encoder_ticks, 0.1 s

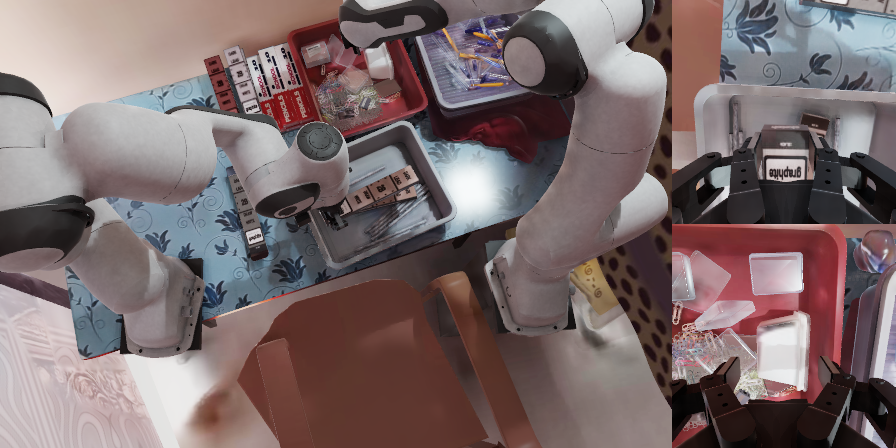R joints 19 26 15 -109 -20 128 -11, 527 -99 128, 3 -18 -98, 22 -96 18, 70. L joints -49 -9 -25 -158 -9 151 135, 113 27 131, -1 -3 -100, 92 40 -2, 38. Camera -262 28 1201, 31 -1 -95, -6 -100 -1
2270,2341,2219,809,1818,3504,1918,70,1488,1947,1763,254,1945,3761,3586,38

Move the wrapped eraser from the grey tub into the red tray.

2269,2334,2219,802,1819,3503,1920,70,1489,2032,1737,278,2046,3826,3569,0
